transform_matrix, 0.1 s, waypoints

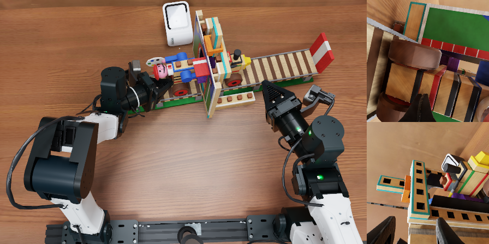R 310 -171 265, 90 40 -14, -3 -27 -96, 34. L 401 55 115, 49 -82 -30, 27 -19 94, 0. Camera 22 33 910, 31 -2 -95, -3 -100 1
right matrix: 0.427 -0.033 0.903 0.310 -0.874 -0.271 0.404 -0.171 0.231 -0.962 -0.144 0.265; gripper: 0.034
left matrix: 0.831 0.272 0.485 0.401 0.540 -0.189 -0.820 0.055 -0.131 0.944 -0.304 0.115; gripper: 0.000

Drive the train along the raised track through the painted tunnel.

right matrix: 0.434 -0.139 0.890 0.318 -0.899 -0.133 0.418 -0.177 0.060 -0.981 -0.182 0.227
left matrix: 0.814 0.286 0.505 0.414 0.564 -0.188 -0.804 0.044 -0.135 0.940 -0.315 0.113
